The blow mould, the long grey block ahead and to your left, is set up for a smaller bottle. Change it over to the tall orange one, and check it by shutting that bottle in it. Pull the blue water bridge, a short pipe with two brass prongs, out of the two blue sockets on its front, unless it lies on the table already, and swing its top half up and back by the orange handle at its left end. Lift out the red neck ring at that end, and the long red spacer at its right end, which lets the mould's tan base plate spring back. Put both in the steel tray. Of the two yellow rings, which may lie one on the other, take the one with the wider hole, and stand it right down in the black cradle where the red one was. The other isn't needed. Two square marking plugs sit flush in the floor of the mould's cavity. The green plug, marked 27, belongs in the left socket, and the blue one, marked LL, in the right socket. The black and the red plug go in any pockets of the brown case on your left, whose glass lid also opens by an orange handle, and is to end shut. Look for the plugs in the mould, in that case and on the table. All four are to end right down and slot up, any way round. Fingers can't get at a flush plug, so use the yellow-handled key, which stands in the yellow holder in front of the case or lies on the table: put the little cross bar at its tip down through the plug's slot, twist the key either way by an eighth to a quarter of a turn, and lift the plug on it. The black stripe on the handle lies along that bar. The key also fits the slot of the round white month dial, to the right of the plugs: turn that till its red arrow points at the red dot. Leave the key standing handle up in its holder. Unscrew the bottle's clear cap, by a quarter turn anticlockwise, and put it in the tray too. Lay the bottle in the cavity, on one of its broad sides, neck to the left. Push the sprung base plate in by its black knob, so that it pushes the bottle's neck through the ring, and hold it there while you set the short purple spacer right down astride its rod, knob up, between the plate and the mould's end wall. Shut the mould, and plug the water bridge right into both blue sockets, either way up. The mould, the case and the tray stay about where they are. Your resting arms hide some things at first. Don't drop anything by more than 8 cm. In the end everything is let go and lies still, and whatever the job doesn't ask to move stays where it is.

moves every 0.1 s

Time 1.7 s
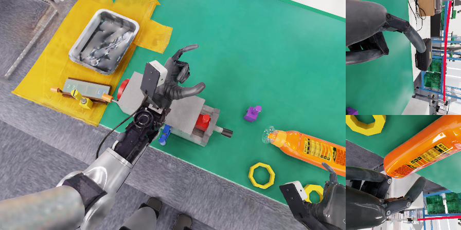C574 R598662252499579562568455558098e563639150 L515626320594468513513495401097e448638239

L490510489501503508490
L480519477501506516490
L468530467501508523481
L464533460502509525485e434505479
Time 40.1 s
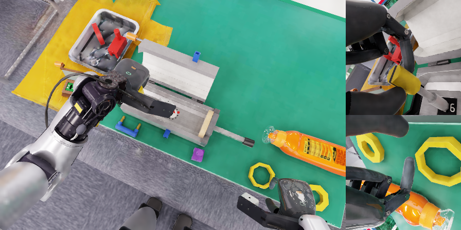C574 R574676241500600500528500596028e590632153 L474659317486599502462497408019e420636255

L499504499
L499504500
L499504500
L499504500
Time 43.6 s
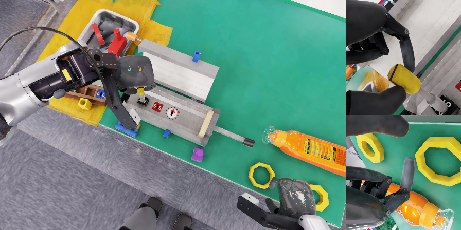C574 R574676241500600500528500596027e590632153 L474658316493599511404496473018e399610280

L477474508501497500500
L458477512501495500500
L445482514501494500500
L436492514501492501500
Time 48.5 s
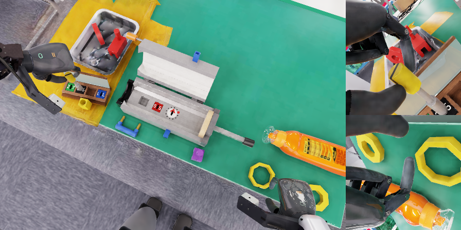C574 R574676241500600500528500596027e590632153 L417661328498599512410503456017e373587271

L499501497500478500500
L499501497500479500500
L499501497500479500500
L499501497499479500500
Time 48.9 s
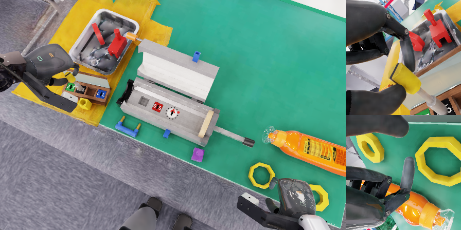C574 R574676241500600500528500596027e590632153 L417661328494599511430504429017e370583268

L499501497499479500500
L500501496499479500500
L500501496499479500500
L501501496499479500500
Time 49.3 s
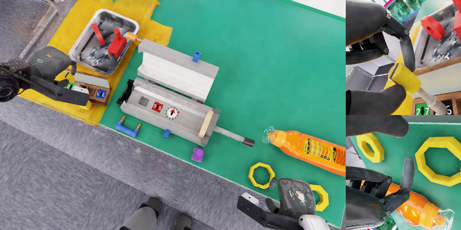C574 R574676241500600500528500596027e590632153 L417661328491599509460504409017e369581267

L501501497499479500500
L501501497499479500500
L501499498499488500500
L501498499
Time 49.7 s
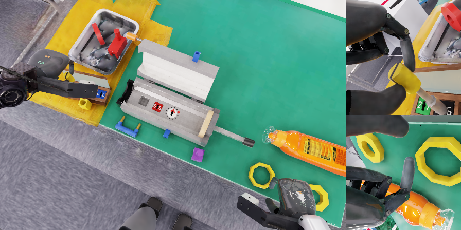C574 R574676241500600500528500596027e590632153 L417660327489599506481504402017e370582267

L501496499
L501494499
L501491500
L500490500
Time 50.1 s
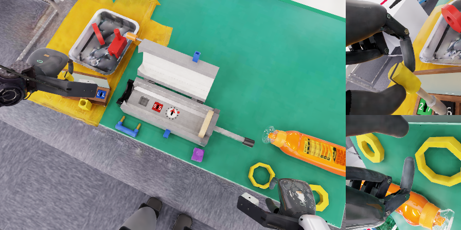C574 R574676241500600500528500596027e590632153 L418658327489599505481503402017e369580267

L491487502
L482484505
L476495507
L475508507
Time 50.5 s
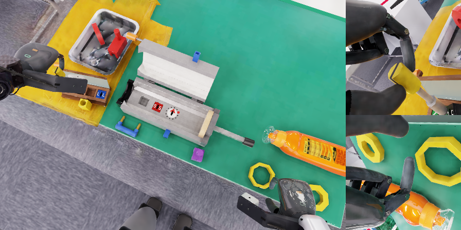C574 R574676241500600500528500596027e590632153 L411655329490599505481503402017e368576266

L484509502
L494503501
hold
hold
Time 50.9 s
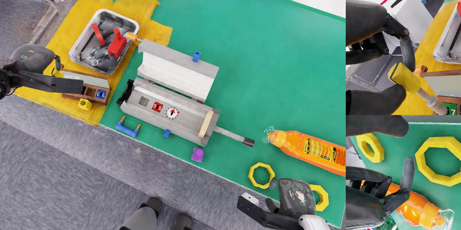C574 R574676241500600500528500596027e590632153 L408657329489599505481503402017e368576266

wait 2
L510495495503500500500
L519491491506500500500
L526495490504501500500
L528501493
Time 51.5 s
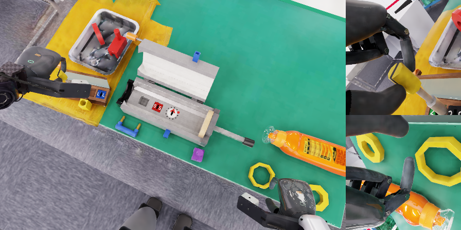C574 R574676241500600500528500596027e590632153 L416655326488599510481508402017e368577266

L520501497
L508499500
L501499501
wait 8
L501502500
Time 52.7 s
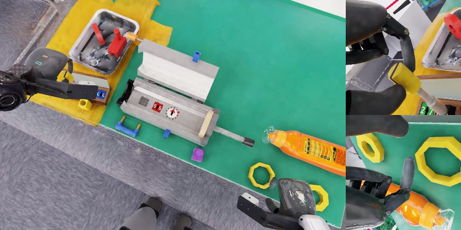C574 R574676241500600500528500596027e590632153 L419656326489599511481508402017e369579267

L501504500
L500505500
L500500500
L500500500500500500500
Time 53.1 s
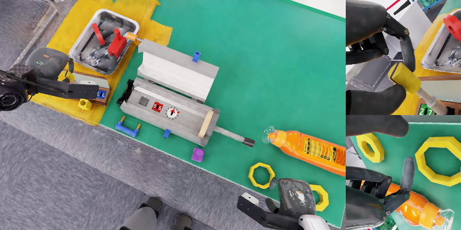C574 R574676241500600500528500596027e590632153 L420656327489599512481509402017e369580267

hold
hold
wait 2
L499501498
L499501497498500500500
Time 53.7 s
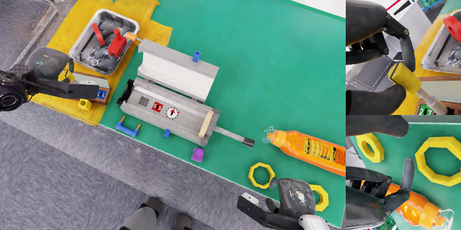C574 R574676241500600500528500596027e590632153 L420656327489599512481510402017e369580267

L499502497
L500503498
L500504499
L500505499
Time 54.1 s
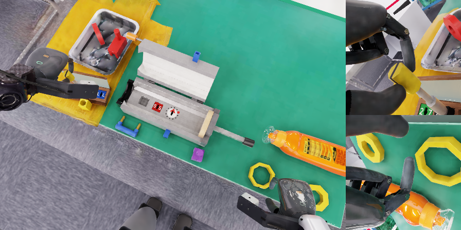C574 R574676241500600500528500596027e590632153 L419656327489599511481509402017e369580267

L500500500500500500500
L500500500
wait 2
L501501499
hold
L502501499
L502501499
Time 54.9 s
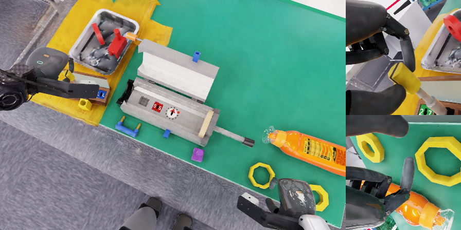C574 R574676241500600500528500596027e590632153 L420656327489599511481509402017e369580267

L503502499
L503502499
L503502498
L500500500
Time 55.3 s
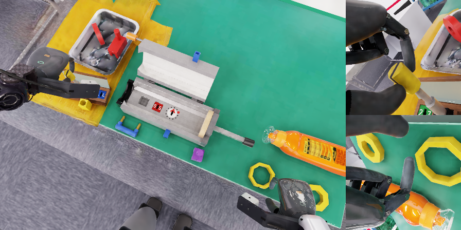C574 R574676241500600500528500596027e590632153 L420656327489599512481510402017e369580267

hold
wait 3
L501500499
hold
L502499499
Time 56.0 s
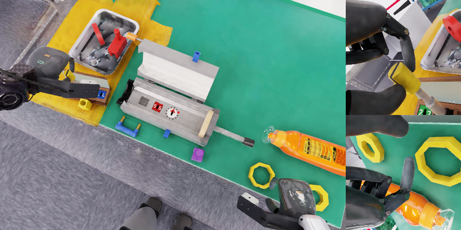C574 R574676241500600500528500596027e590632153 L420656327489599511481509402017e369580267

L503499499
L503500499
L503500499
L503500499
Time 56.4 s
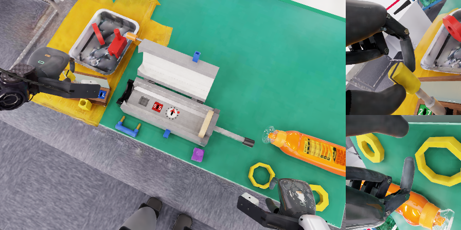C574 R574676241500600500528500596027e590632153 L420656327489599511481509402017e369581267

L504500499
L504500499
L503500499
L503500499
L503500499
L503500499
L502500499
L502500499
L502500499
L502500499
L502500499
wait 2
